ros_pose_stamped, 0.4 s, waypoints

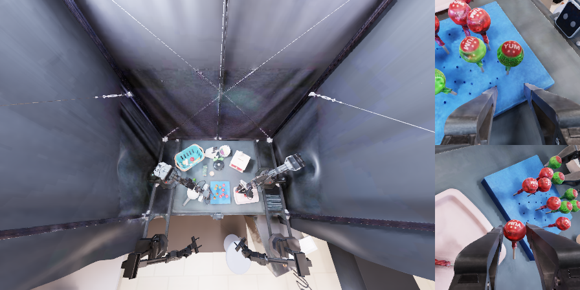R -134 -164 96, -35 72 -60, 51 69 52, 23. L -172 62 32, -32 -75 -58, -92 40 -1, 31. Camera -252 44 1246, 44 -3 -90, 0 -100 3
right_pose: {position: {x: -0.1342, y: -0.1641, z: 0.0957}, orientation: {x: -0.179, y: -0.877, z: -0.352, w: 0.273}}
right_gripper: {position: 0.0234}
left_pose: {position: {x: -0.1718, y: 0.0616, z: 0.0320}, orientation: {x: 0.486, y: -0.746, z: 0.254, w: 0.379}}
left_gripper: {position: 0.0314}

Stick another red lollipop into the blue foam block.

right_pose: {position: {x: -0.1329, y: -0.1280, z: 0.1074}, orientation: {x: -0.281, y: -0.806, z: -0.361, w: 0.377}}
right_gripper: {position: 0.0079}
left_pose: {position: {x: -0.1699, y: 0.0607, z: 0.0289}, orientation: {x: 0.492, y: -0.745, z: 0.251, w: 0.374}}
left_gripper: {position: 0.0308}
